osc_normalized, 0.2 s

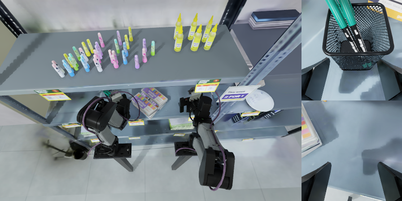R 268 -216 90, 89 24 -39, 26 -97 -1, 86. L 301 241 44, 83 50 -27, 50 -86 -4, 86. Camera -199 15 880, 52 -1 -85, -3 -100 -1

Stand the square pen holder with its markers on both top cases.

[0.000, 0.000, 0.000, 0.000, 0.000, 0.000, -1.00, 0.020, 0.028, -0.004, 0.007, -0.001, 0.016, -1.00]
